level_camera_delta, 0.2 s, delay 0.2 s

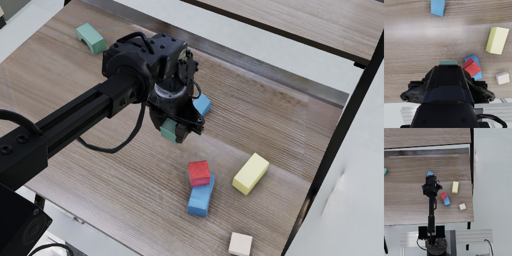R -28 475 302, 0 100 2, 84 1 -54, 30. Camera 592, 0 85 53, 100 0 0

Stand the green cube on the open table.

R456527543499495500494
